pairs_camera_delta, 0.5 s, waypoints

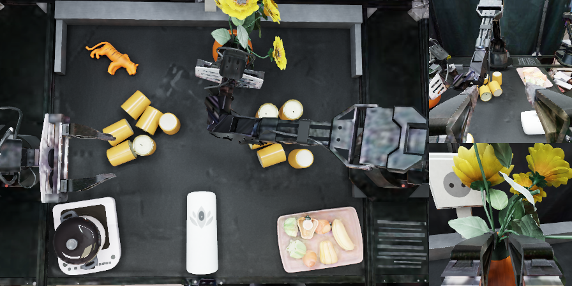R 50 -241 737, 19 -95 26, 98 19 -1, 7. L -189 25 554, 100 -1 2, 2 99 -11, 55. Camera 856, 3 -7 -100

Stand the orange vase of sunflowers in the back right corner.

R: position x=+200 y=-13 z=+11 rotation rx=+0.5 ry=-0.9 rz=-7.6 grip=-7 | L: position x=+0 y=+0 z=+0 rotation rx=+0.1 ry=+0.0 rz=+0.0
